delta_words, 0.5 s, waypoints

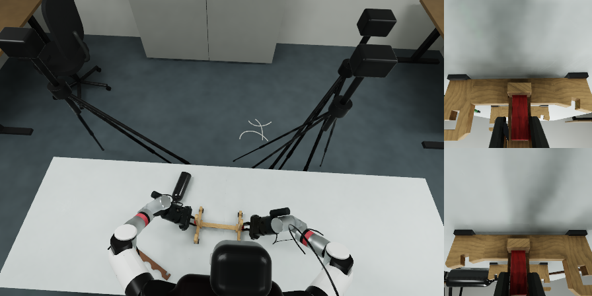R 136 1320 267, -49 87 6, -11 0 -99, 17. L -142 1324 297, 47 88 -5, 11 0 99, 17. Camera 1395, 1 87 50, 100 -1 0

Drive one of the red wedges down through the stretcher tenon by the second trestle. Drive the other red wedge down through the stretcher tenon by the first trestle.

R down 12 tipaway 0 close 17 L left 1 down 14 tipaway 0 close 17
